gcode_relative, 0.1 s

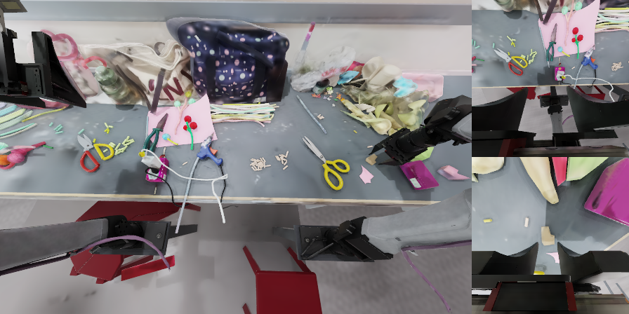R 284 -543 32, 17 -25 -95, -86 -51 -2, 43. L 270 363 317, 49 -1 -87, 1 -100 1, 87. Camera 46 -14 549, 40 2 -92, 2 -100 -1

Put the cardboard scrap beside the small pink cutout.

T1 G91 G1 X1.8 Y-1.6 Z11.0 A-1.1 B-1.3 C0.0 S42.3
